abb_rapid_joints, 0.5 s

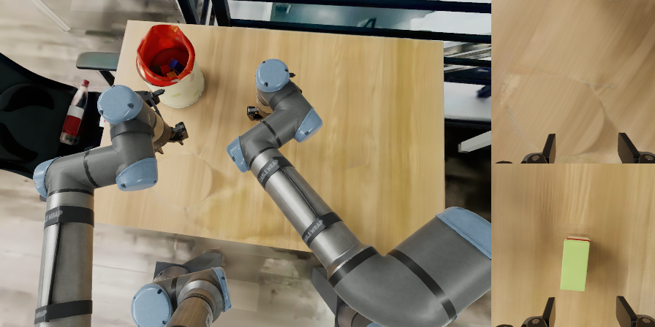R joints -47 -120 -83 -67 90 36, 584 52 110, 0 0 -100, 10 -99 0, 60. L joints -70 -82 -112 -77 90 -11, 441 325 221, -1 0 -100, 51 -86 0, 61. Camera 266 29 1027, 18 9 -98, 13 -99 -7
T_ROB_R: MoveAbsJ [-47.3,-119.8,-83.2,-67.3,90.1,36.4], vmax, fine, tool0;
T_ROB_R: g_MoveTo 59.9;
T_ROB_L: MoveAbsJ [-70.0,-81.9,-111.7,-76.7,90.2,-11.0], vmax, fine, tool0;
T_ROB_L: g_MoveTo 60.6;

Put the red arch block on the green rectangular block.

T_ROB_R: MoveAbsJ [-42.6,-99.6,-115.8,-54.8,90.0,8.0], vmax, fine, tool0;
T_ROB_R: g_MoveTo 60.4;
T_ROB_L: g_MoveTo 60.1;
